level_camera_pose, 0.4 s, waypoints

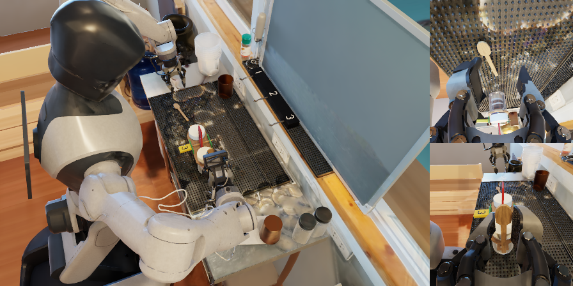R -10 881 650, -30 -1 95, 95 -1 30, 21. L -156 987 1084, 18 97 -16, 93 -12 36, 43. Camera 1082, 0 78 62, 100 0 0
R497720413470499595595499530021 L461747521518597484593488536043

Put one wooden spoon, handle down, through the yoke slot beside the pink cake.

R497721413470500595595499530000 L456753516518594471584500554044
